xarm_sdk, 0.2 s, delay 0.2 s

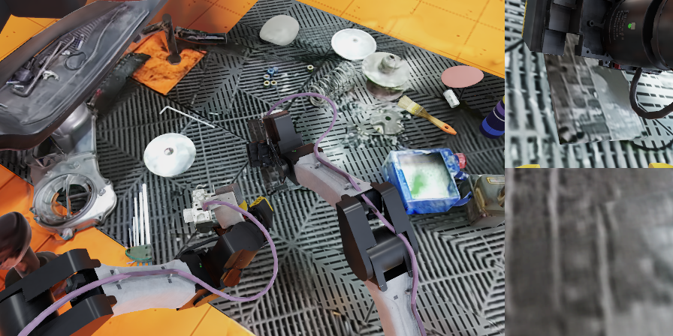R 561 -43 17, 65 19 -74, 30 -95 1, 88. L 348 -2 114, 92 -21 -34, 1 -85 53, 39. Camera -2 -22 854, 51 3 -86, 6 -100 0
right.set_servo_cartesian([561.1, -42.8, 16.8, 179.0, -42.5, 18.0])
right.set_gripper_position(794)
left.set_servo_cartesian([348.3, -1.7, 113.8, 122.9, -50.8, 50.7])
left.set_gripper_position(349)

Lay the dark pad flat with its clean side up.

right.set_servo_cartesian([560.9, -50.0, 19.2, 197.8, -40.4, 4.9])
right.set_gripper_position(750)
left.set_servo_cartesian([370.0, -30.8, 107.7, 113.6, -51.0, 70.3])
left.set_gripper_position(338)
